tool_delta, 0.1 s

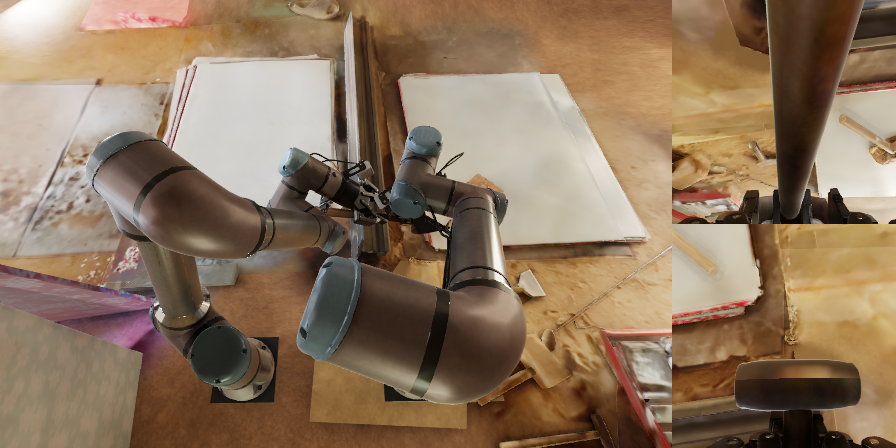R 176 851 514, 0 100 -2, -14 -2 -99, 22. L 114 831 522, 79 60 -11, 14 0 99, 51. Camera 1069, -2 86 51, 100 2 0

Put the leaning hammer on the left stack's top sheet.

R500500500500500500478 L500501530501499499497
